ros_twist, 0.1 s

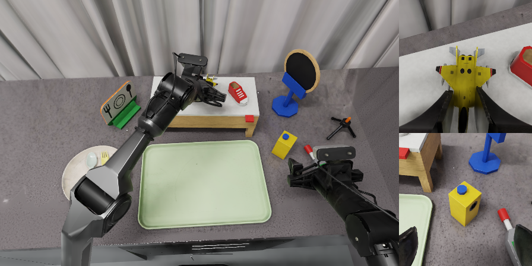R 261 -275 168, 82 5 -56, 7 -100 3, 86. L 489 -19 175, 65 -27 -71, -37 -93 3, 18. Camera 4 -2 722, 53 0 -85, -2 -100 -1

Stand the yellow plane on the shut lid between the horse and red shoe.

right_twist: {linear: {x: -0.124, y: -0.077, z: 0.000}, angular: {x: 0.17, y: 0.20, z: -0.28}}
right_gripper: {position: 0.096}
left_twist: {linear: {x: 0.000, y: 0.000, z: 0.000}, angular: {x: 0.00, y: 0.00, z: 0.00}}
left_gripper: {position: 0.013}
